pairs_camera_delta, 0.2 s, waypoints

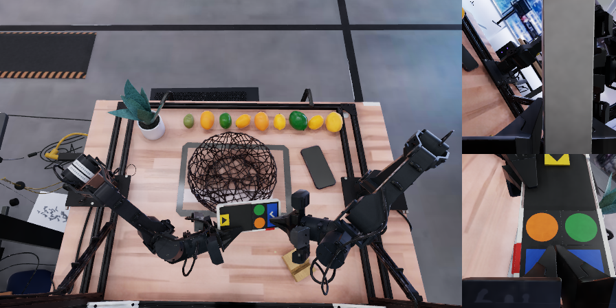R 116 178 760, -82 -5 57, -4 -99 -15, 0. L 19 204 772, 94 -31 13, 17 14 -98, 13. Camera 1038, 0 -41 -91

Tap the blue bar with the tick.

R: position x=-1 y=-1 z=+7 rotation rx=-0.1 ry=+0.0 rz=+0.0 | L: grip=-13
